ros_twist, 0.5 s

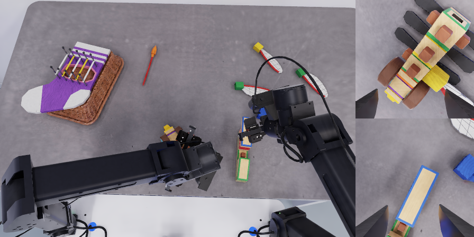R 260 -222 170, 43 16 -89, 34 -94 0, 45. L 189 -20 115, 45 -7 -89, -82 37 -44, 59. Camera -12 -14 824, 39 1 -92, 3 -100 0

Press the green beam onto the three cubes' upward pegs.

right_twist: {linear: {x: -0.009, y: -0.002, z: 0.023}, angular: {x: 0.00, y: 0.00, z: 0.00}}
right_gripper: {position: 0.046}
left_twist: {linear: {x: -0.033, y: -0.152, z: -0.034}, angular: {x: 0.50, y: -0.09, z: -0.92}}
left_gripper: {position: 0.057}
